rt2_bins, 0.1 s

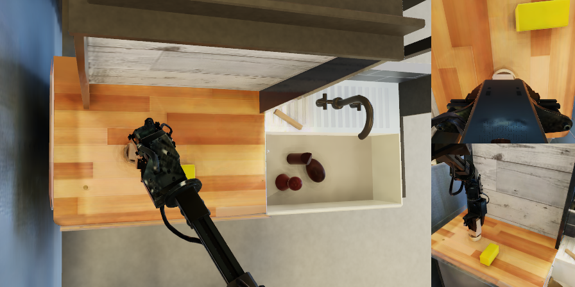R 359 179 147, -1 -4 -100, -100 5 1, 28. Camera 342 258 792, 5 -30 -95, 1 -95 30

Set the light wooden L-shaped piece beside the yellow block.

0 128 127 129 128 127 128 183
